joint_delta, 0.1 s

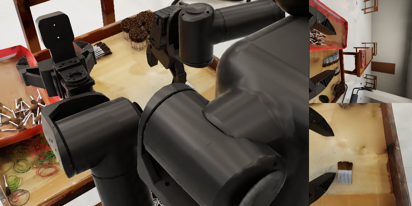R joints -63 -22 82 -96 -159 -73 -70, 484 -77 1, 17 0 -99, -99 1 -17, 94. L joints 1 7 9 -158 16 78 -4, 474 222 245, 95 -15 -26, -15 -99 2, 94. Camera -155 412 734, 57 -41 -72, -58 -81 0

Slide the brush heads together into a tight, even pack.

R462503512476502472463500
